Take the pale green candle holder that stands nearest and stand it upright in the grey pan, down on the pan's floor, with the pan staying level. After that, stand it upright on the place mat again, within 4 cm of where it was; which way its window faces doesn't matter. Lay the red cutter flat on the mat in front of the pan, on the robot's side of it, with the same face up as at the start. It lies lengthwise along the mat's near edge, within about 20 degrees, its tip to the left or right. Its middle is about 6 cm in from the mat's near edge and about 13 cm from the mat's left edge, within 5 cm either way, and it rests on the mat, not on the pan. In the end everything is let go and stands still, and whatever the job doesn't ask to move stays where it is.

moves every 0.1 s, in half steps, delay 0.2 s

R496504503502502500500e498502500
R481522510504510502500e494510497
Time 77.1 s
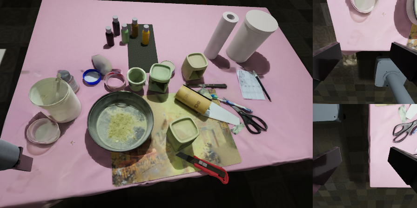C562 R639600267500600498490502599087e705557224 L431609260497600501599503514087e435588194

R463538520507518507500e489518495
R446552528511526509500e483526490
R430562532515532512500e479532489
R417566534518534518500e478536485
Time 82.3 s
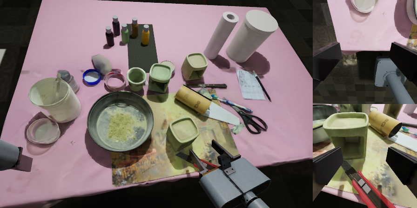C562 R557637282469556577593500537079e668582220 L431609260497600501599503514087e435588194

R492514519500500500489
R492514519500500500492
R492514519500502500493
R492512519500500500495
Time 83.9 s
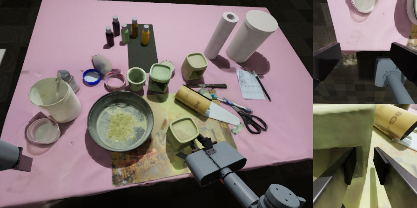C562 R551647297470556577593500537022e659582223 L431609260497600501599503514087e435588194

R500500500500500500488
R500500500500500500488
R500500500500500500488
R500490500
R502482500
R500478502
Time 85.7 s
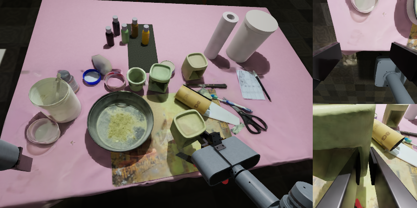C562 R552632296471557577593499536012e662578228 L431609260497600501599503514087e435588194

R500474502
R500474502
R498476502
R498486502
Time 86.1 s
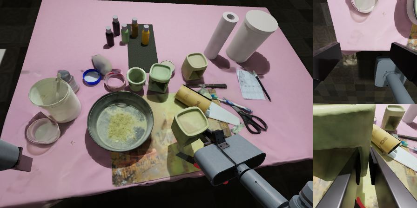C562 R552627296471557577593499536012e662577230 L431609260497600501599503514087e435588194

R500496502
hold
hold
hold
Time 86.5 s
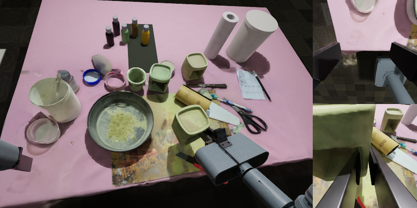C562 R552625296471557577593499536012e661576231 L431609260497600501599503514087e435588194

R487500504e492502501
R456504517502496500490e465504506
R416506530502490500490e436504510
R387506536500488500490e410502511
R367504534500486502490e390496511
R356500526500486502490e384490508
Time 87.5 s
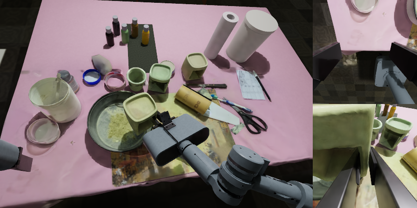C562 R510627307459557571586499551012e629575233 L431609260497600501599503514087e435588194

R478498497e484496498
hold
hold
hold
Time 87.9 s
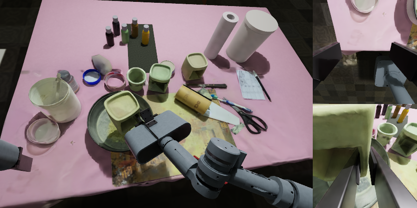C562 R500626307456557569584500554012e620573233 L431609260497600501599503514087e435588194

hold
R500508500
R500518500
R500522498
R500524498
R500524500
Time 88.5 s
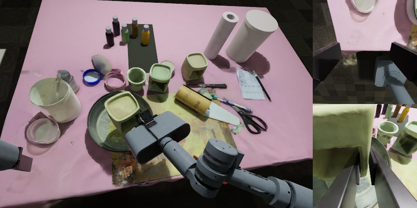C562 R500629307456556570584499554012e619573232 L431609260497600501599503514087e435588194

R500524500
R500524498
R500524498
R500514500
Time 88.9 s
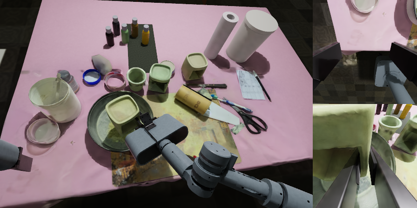C562 R500634307456556570584500554012e618574231 L431609260497600501599503514087e435588194

R500512500
R500516500
R500516498
R500514498
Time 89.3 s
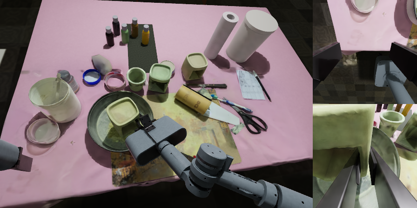C562 R500637307455556570584499554012e618575229 L431609260497600501599503514087e435588194

R500514500
R500512500
R500510500
R500506500
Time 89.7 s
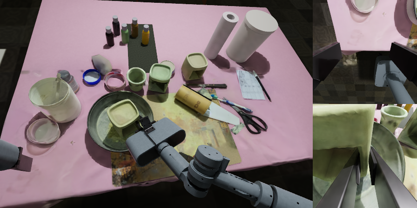C562 R500640307456556570584499554012e617575229 L431609260497600501599503514087e435588194

R500506500
R500508500
R500508500
R500508500
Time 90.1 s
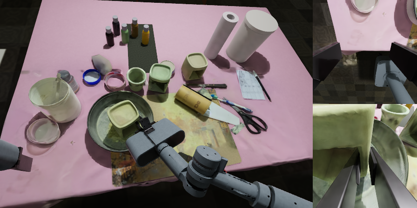C562 R500642307456556570584499554012e616576228 L431609260497600501599503514087e435588194

R500506498
R500506498
R500506500
hold
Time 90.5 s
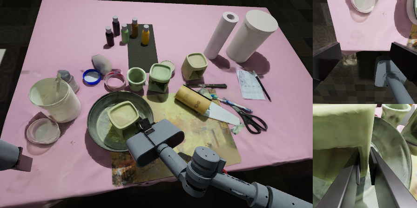C562 R500643307456556570584499554012e616576228 L431609260497600501599503514087e435588194

R500502500
R500504500
R500506500
R500504500
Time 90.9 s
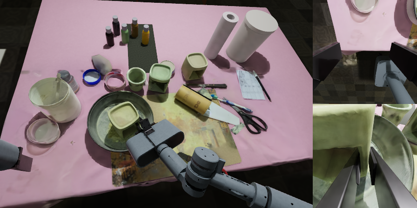C562 R500644307456556570584499554012e616576227 L431609260497600501599503514087e435588194

R500504500
R500506500
R500506500
R500506498
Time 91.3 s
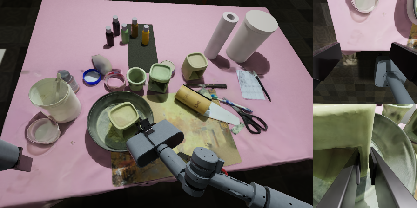C562 R500645307455556570584500554012e615576227 L431609260497600501599503514087e435588194

R500504498
R500502500500500500540
R500502500500500500540
R500502500500500500531
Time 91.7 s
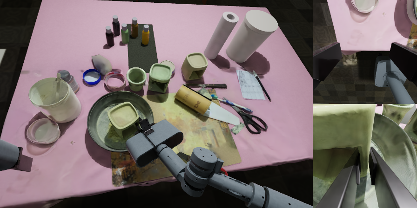C562 R499645307455556570584500554018e615576227 L431609260497600501599503514087e435588194

R502502500500500500510
hold
hold
hold
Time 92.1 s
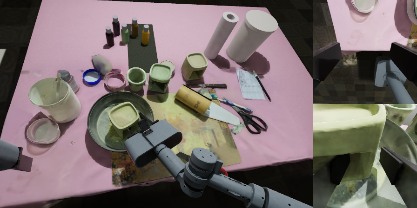C562 R498644307454555570584501555055e614576227 L431609260497600501599503514087e435588194

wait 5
R500500500500500500460
R500500500500500500460
R498500500500500500462
R500500500500500498480
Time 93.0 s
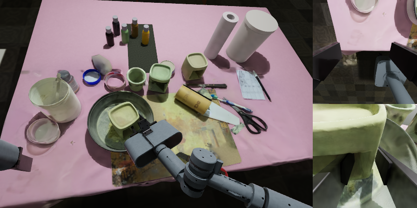C562 R498644307454555570584500555029e615576227 L431609260497600501599503514087e435588194

R500498500500500500488
R498500500500500500488
R500502500500500498488
R500490500
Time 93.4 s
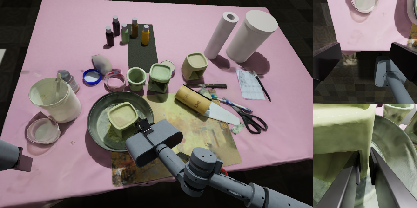C562 R499644308455555570584500554012e615576227 L431609260497600501599503514087e435588194

R500480500
R500476500
R500474500
R498472500
R498474500
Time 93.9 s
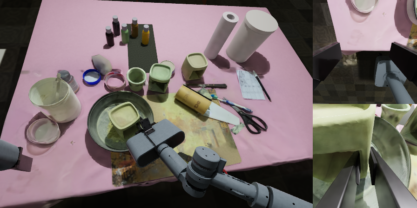C562 R500642307456557570584499554012e616576228 L431609260497600501599503514087e435588194

R498474502
R498472502
R498472500
R500472502
